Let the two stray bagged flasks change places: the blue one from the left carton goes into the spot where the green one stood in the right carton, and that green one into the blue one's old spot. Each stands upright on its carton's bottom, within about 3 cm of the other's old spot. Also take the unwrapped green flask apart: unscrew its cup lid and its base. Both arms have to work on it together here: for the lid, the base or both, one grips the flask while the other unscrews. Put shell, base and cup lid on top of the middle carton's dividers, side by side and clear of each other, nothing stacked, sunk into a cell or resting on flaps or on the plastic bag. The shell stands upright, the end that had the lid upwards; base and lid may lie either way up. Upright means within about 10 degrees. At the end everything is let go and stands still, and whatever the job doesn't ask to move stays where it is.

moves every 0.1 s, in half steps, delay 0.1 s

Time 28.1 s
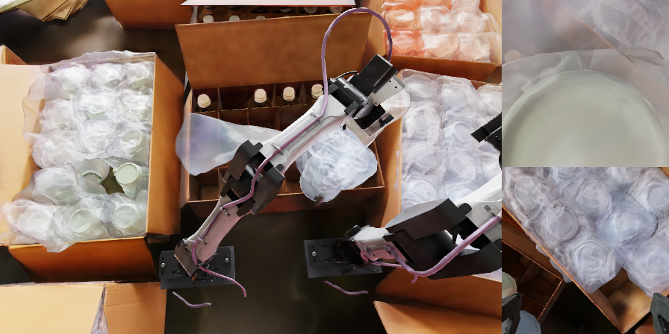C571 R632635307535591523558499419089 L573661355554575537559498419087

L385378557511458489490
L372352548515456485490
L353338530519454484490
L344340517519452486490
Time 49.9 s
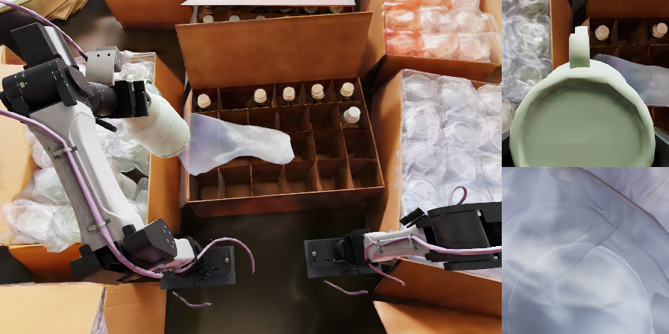C571 R632716278538588530561500421089 L436626336510583554599493492085

R473420486496504506500 L612448533540572507490
R469388485495502508500 L614446533540572507490
R450382504497488512466 L614450533542572505490
R428396522499474518466 L614456533540572505490
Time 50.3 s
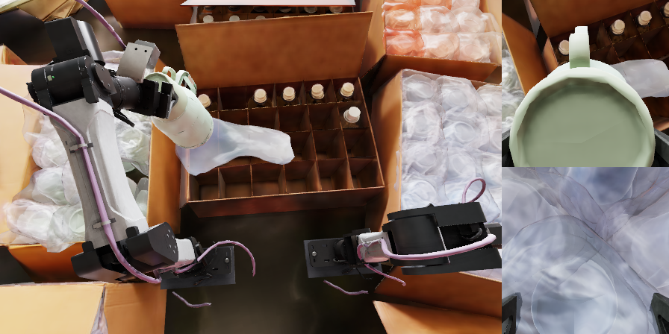C571 R636695278547582531562495421075 L450625340525579555593496463085

R401430562498446522481 L612464533540572505490
R388448597500420520500 L610470535540572507490
R384454623503402514500 L607480537540572507490
R391448626503398508500 L606486535540572507490
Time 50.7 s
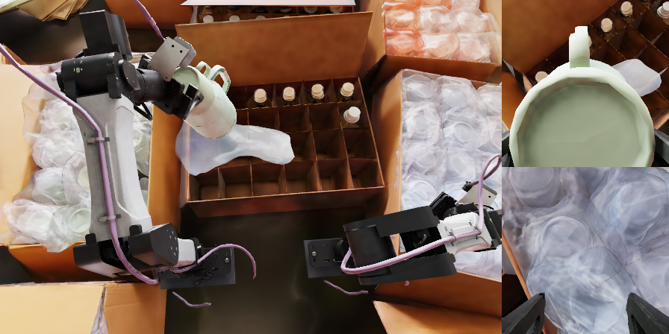C571 R627680293533581547585496447056 L465625344540575552575504435085

R394442622508396501500 L606488533542570507490
R396442616510396499500 L604488529542570507490
R387452603512398497500 L604492527544570508490
R382458597514398497500 L604494525544572508490
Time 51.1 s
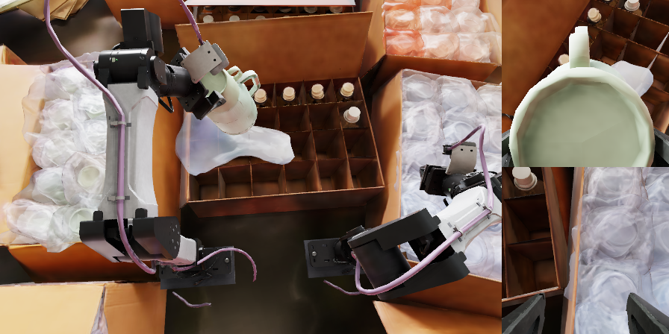C571 R616667315508575565600490499056 L479630347552574544550515415085

R368460588518396495500 L603500520544572508490
R363462581522396496500 L603500518544572506490
R352466570527396494500 L603500516542572505490
R343468559530398496500 L603500514542572505490
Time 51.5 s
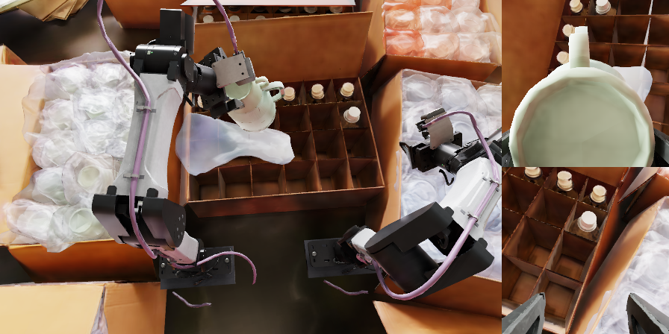C571 R598658332476566571585479549056 L492637350559574533519528406085

R337472551532400497500 L603496514540570503490
R338472547534400497500 L603486516542568501490
R356480538530412498500 L589468515539554495490
R375486530526426498500 L577460512533544491490
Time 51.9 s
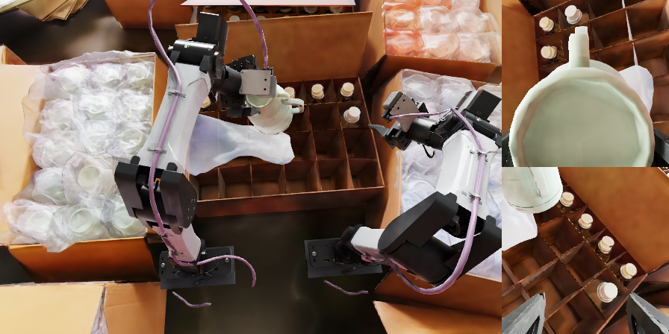C571 R571651345441554560543458580056 L507646352562576520485536408085

R394504523518446501500 L551452508525528488490
R404516522512458501500 L536448505521518486490
R424530522502476502500 L524448500517512485490
R442538523496490504500 L524448498515512485490
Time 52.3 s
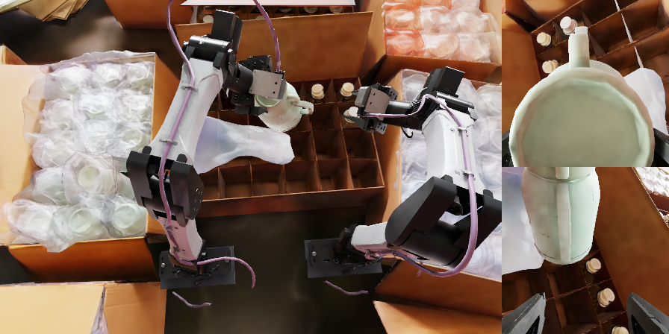C571 R557650350429550550523449583056 L509646353562576519479539410085

R469536513492500503500 L524448500515510485490
R486538501486504505500 L524448500513510485490
R498536494484506505500 L524448498513510485490
R499536490482504505500 L524448498513510485490
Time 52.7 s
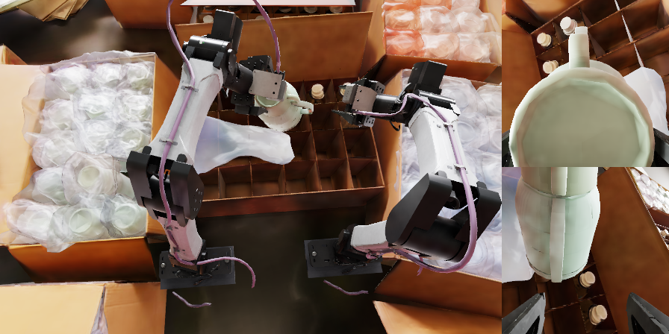C571 R553650353428547551521445581056 L509645353562576519479540411085

R497538488480504504500 L522452498513510485490
R497538486480504504500 L522452498513510485490
R497538486480504504500 L522452498513510485490
R497536486480504504500 L522452496511508485490
